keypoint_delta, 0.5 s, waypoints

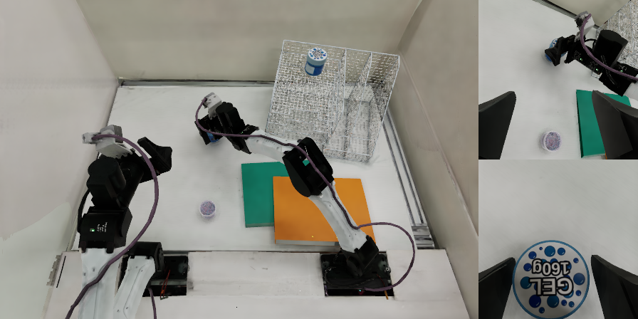R -119 898 674, -62 42 66, 73 0 68, 86. L -231 654 401, 11 25 96, 88 -48 2, 88. Camera 953, -1 86 51, 100 1 0

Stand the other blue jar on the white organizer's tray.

R499510499508507504496508492 L500500500
